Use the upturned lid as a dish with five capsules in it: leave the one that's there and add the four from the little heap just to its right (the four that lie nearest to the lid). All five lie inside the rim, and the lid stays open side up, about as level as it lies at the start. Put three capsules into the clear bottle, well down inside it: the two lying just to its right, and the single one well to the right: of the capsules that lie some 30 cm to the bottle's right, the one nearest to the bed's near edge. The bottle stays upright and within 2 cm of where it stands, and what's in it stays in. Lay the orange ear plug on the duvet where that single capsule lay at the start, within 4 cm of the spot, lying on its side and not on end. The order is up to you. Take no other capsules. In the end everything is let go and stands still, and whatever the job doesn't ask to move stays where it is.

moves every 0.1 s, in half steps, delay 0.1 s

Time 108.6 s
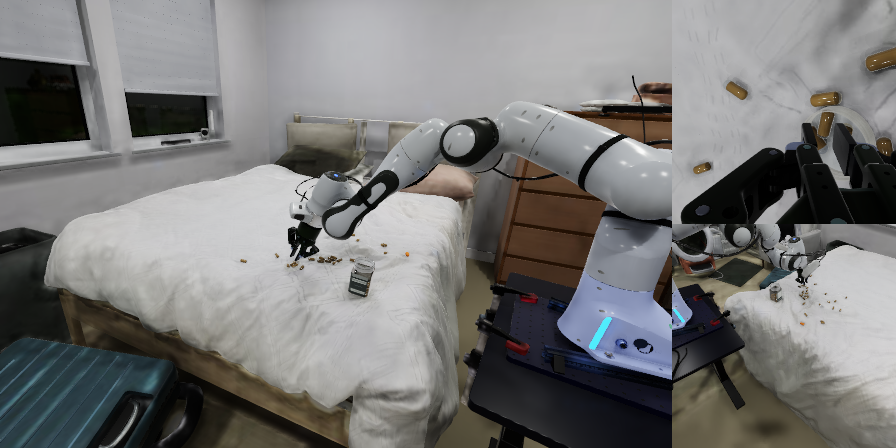C519 R469626518461589525574546452020e584517453

R512474496497508497500
R515468493494514498500
R522472487488530498524
R528476483482542496524
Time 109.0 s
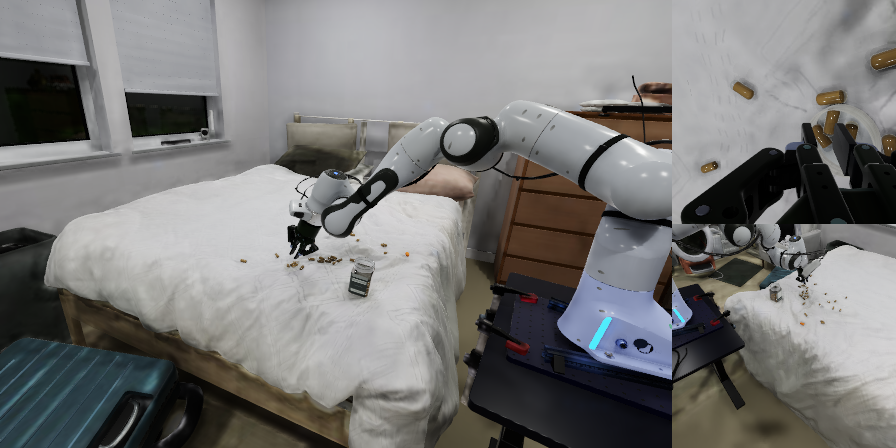C519 R468624519461589525573546449022e584516453

R533484480481550495521
R535486481479554494512
R536488483479556494500
R537490486479558494500
